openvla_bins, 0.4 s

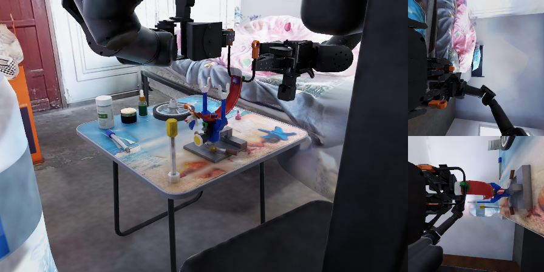R 146 -194 996, -75 25 -61, 66 30 -69, 5. L 69 -285 1028, 75 -26 60, 66 30 -69, 12. Camera 461, 0 -92 -40

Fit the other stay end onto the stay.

128 128 128 128 128 128 0 127 130 127 128 128 128 0
